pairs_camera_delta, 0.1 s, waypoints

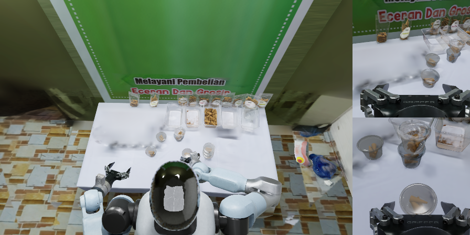R 80 256 1456, -18 -14 97, 95 -27 14, 90. L -311 275 1235, 27 -36 89, 95 25 -18, 104. Camera 1441, -2 -51 -86

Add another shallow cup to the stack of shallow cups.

R: position x=+0 y=-3 z=+23 rotation rx=+0.0 ry=+0.5 rz=-0.1 grip=-16
